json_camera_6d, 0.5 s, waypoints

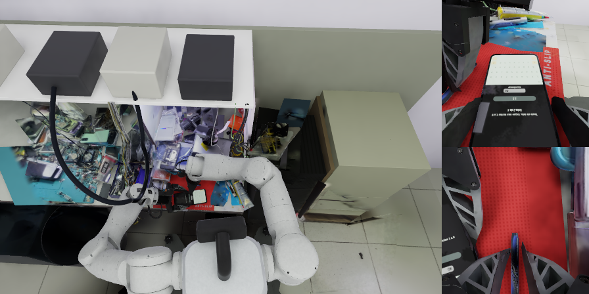R -156 188 1323, -23 41 88, 13 -89 45, 18. L -167 256 1286, 84 16 52, 17 84 -52, 81. Camera 1237, -1 -53 -85
{"right": {"position": [-0.156, 0.188, 1.323], "rotation": [-0.966, -0.213, -0.148, 0.127, -0.886, 0.446], "gripper": 0.018}, "left": {"position": [-0.167, 0.256, 1.286], "rotation": [0.519, -0.523, -0.676, 0.167, 0.838, -0.520], "gripper": 0.081}}

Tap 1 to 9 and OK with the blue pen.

{"right": {"position": [-0.155, 0.182, 1.309], "rotation": [-0.966, -0.212, -0.149, 0.126, -0.886, 0.446], "gripper": 0.020}, "left": {"position": [-0.174, 0.252, 1.275], "rotation": [0.497, -0.530, -0.687, 0.166, 0.835, -0.524], "gripper": 0.082}}
